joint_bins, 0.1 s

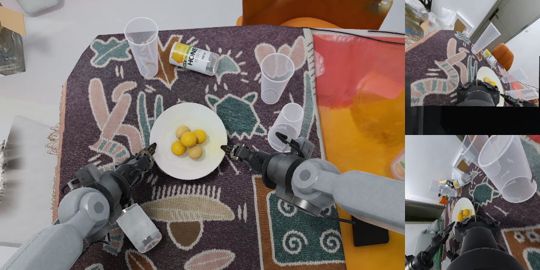R joints -10 49 -70 76 137 5 2, 565 -66 30, 56 52 -64, -18 -68 -71, 7. L joints 36 -56 27 -69 -92 5 -5, 587 104 30, 71 -43 -55, 3 -77 64, 6. Camera 114 26 1143, 40 -4 -91, -9 -100 0

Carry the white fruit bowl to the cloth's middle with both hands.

128 128 128 128 128 128 128 9 127 128 128 129 128 128 128 78
